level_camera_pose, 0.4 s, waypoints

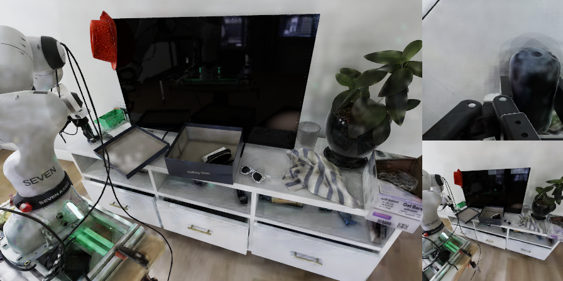R -734 694 1074, 15 99 8, -44 0 90, 36. Camera 714, -4 57 82, 100 6 0
R317673518515599508456500590036

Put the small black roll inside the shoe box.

R317663518515599507456500590000
